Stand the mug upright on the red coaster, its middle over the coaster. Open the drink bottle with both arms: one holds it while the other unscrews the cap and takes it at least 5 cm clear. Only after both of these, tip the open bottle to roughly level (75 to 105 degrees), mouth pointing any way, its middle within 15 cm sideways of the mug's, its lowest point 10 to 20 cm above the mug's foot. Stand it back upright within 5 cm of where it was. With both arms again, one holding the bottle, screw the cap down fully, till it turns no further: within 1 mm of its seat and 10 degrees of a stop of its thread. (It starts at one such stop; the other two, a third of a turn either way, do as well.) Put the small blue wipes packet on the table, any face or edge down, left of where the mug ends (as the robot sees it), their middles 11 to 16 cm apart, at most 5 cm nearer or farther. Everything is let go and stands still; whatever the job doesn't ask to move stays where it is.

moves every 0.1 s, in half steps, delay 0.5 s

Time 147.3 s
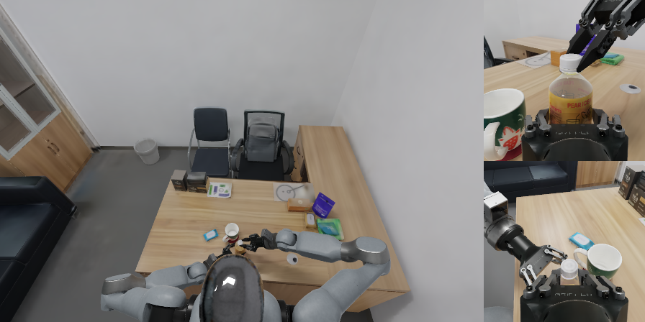C547 R494798365430565530540500592028e621711314 L499819369575534557561500420067e366749295

R496500497500550500490e442598533
R496500498500546500490e437598528
R496500498500542502490
R496498500500530502490
R496500502500522502490
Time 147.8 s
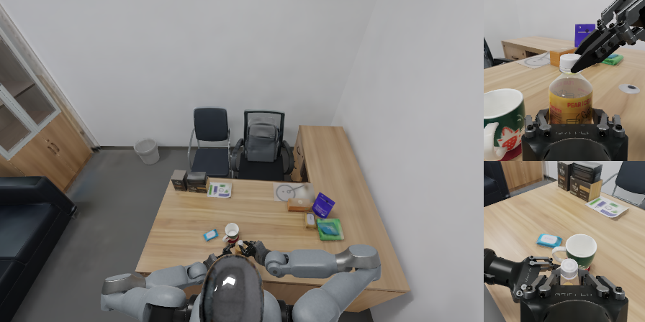C547 R494798365454565561580500560028e617727315 L499819368575534557560500420067e366749295

R496498502500512502490
hold
hold
hold
hold
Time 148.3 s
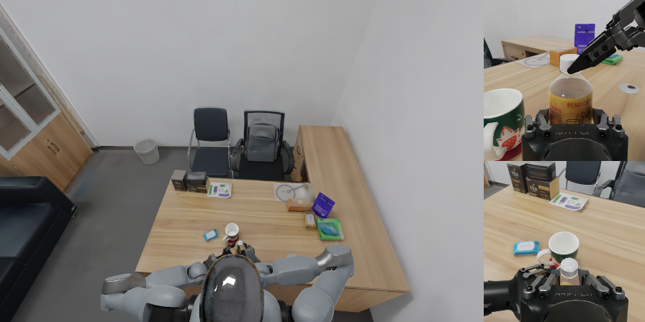C547 R495798364476565572595500532029e604744322 L499819368575534557560500420067e366749295

hold
R498498502502500500532 L498500500500500500519
R500498502502500500532 L498500500500500500519
R501486494500500500528 L480492486500500500517
R507476487500500498510 L461478478502500500506
R506460483 L443468461
R506454479 L436460451
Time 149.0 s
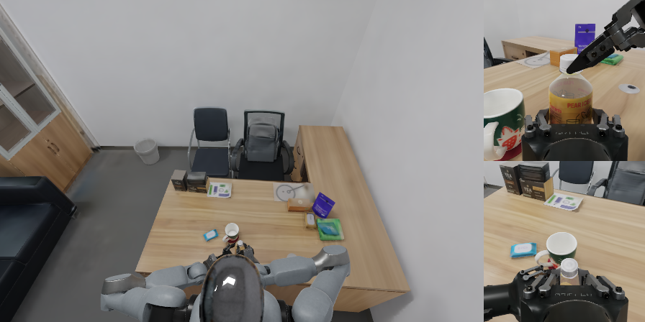C547 R494798364477564573596500530031e602745323 L499819368575534557560500420068e365747294

R504460481e505500495 L444468456
R502468486e505502493 L462472468
R503486490 L484482484
R502494496 L496490497
L502492504
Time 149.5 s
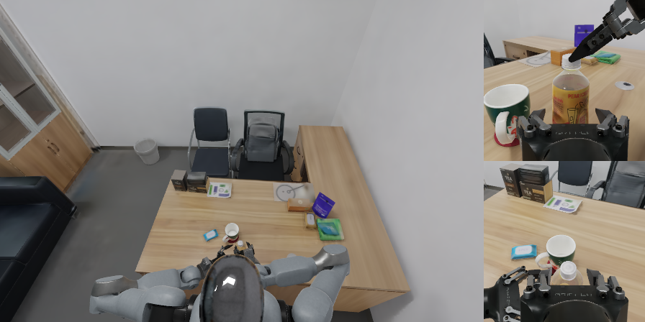C547 R495792362478565573596499529058e602745323 L488815360575535556560500420085e360739290

Re503508492 L502494504
R502502498e503510490 L500494504
R502502498e503510490 L500494504
L500496504
L500496504
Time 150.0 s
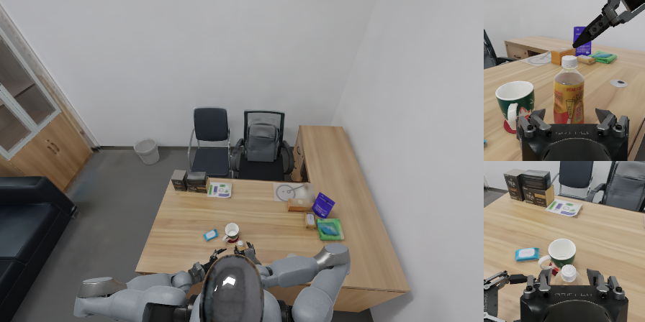C547 R495788360477564573595500530058e602744324 L483812356575535556560500420085e356730287

hold
hold
hold
hold
hold
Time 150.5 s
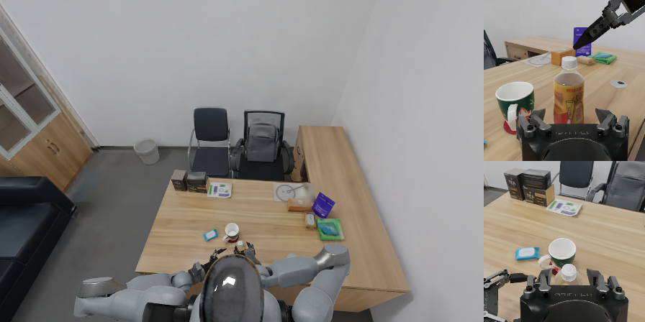C547 R495788360477564573595500530058e602744323 L483812356575534556560500420085e356730287

hold
hold
hold
hold
hold
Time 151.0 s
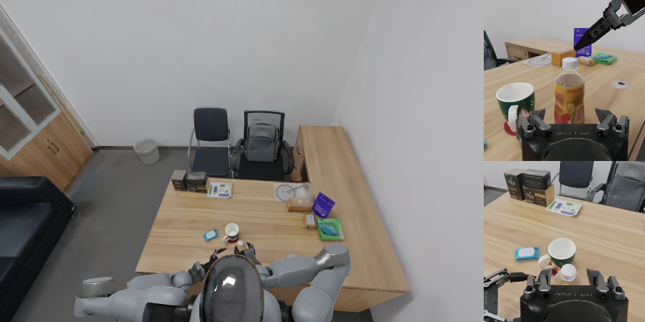C547 R496788360477564573595499530058e602745323 L483812356575534556560500420085e356730287

hold
hold
hold
hold
hold
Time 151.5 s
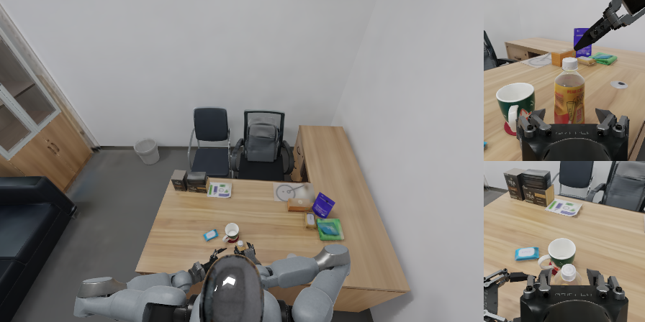C547 R496788360477564573595499530058e602745323 L483812356575534556560500420085e356730287

done
